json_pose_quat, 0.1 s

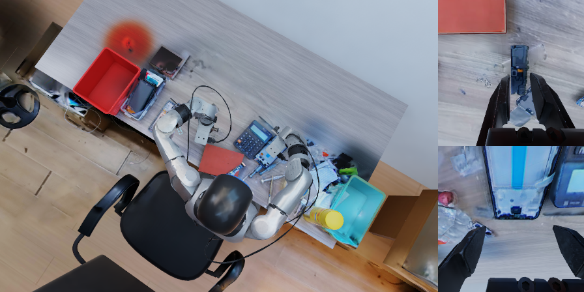R 357 -86 49, 18 -6 -98, 25 97 -1, 82. L 222 206 38, -18 -4 -98, -26 97 1, 22. Camera 40 35 1218, 13 8 -99, 52 -86 0
{"right": {"position": [0.357, -0.086, 0.049], "rotation": [0.095, 0.122, 0.988, -0.019], "gripper": 0.082}, "left": {"position": [0.222, 0.206, 0.038], "rotation": [0.092, 0.131, -0.987, 0.006], "gripper": 0.022}}

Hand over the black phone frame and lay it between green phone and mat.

{"right": {"position": [0.357, -0.089, 0.034], "rotation": [0.095, 0.126, 0.987, -0.020]}, "left": {"position": [0.225, 0.205, 0.037], "rotation": [0.091, 0.158, -0.983, 0.011], "gripper": 0.012}}
